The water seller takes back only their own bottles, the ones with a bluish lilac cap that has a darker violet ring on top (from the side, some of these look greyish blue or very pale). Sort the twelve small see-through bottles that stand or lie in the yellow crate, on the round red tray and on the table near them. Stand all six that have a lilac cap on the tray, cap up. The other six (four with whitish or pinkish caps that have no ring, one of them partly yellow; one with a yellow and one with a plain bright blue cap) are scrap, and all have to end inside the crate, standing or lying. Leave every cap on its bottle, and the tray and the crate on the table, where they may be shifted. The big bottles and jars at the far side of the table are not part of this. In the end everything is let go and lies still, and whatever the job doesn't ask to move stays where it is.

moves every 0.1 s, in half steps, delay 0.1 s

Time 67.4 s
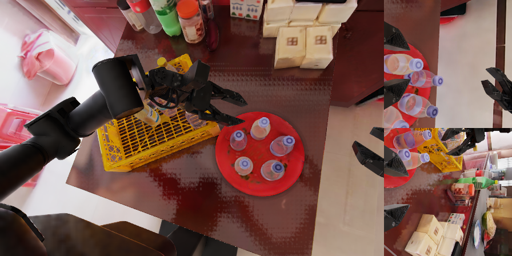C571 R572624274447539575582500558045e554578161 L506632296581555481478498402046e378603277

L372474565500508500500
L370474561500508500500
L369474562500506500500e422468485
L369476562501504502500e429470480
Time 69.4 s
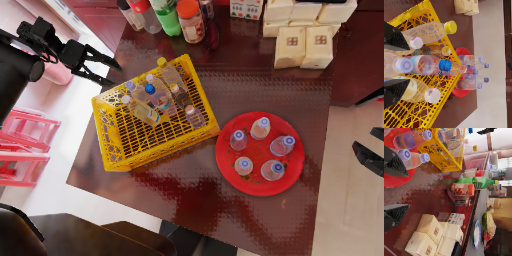C571 R572624274447539575582500558045e554578161 L409625331576557469463499407046e336582269

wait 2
L509510495
L518524490
L529536485
L534542481
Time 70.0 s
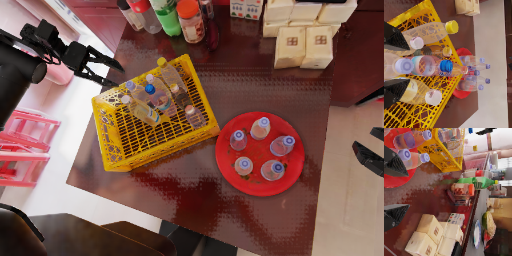C571 R572624274447539575582500558045e554578161 L411627331576557470463500407046e336583268

L530534482
L522524485
L512512492e497498499
L505506494
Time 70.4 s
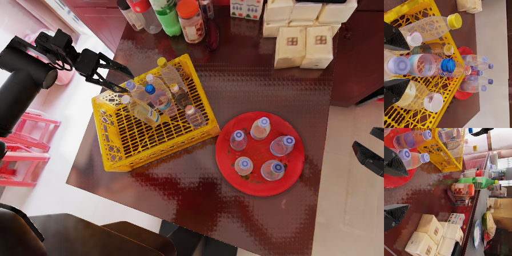C571 R572624274447539575582500558045e554578161 L416633328577557469463500407046e337586268

hold
hold
hold
hold
L501498502500500500460
